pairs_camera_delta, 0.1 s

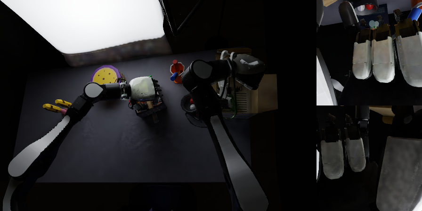R 267 -64 654, 11 5 99, -88 46 7, 43, tips 39 106 69, 43 38 74, 22 73 5, 37 71 -9, 48 71 -25. L -33 -1 804, 39 81 43, 91 -41 -7, 22, tips 44 -95 70, 44 -46 72, 22 -72 11, 34 -72 -3, 47 -70 -18. Camera 867, -20 -22 -96

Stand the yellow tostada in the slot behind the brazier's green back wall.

R: grip=+7 index index_x=+0 index_y=+0 index_z=+0 ring ring_x=+0 ring_y=+0 ring_z=+0 | L: position x=-2 y=+0 z=+2 rotation rx=+0.0 ry=-0.3 rz=-0.3 grip=+6 thumb thumb_x=+0 thumb_y=+1 thumb_z=+0 index index_x=+0 index_y=+0 index_z=+0 little little_x=+0 little_y=+0 little_z=+0
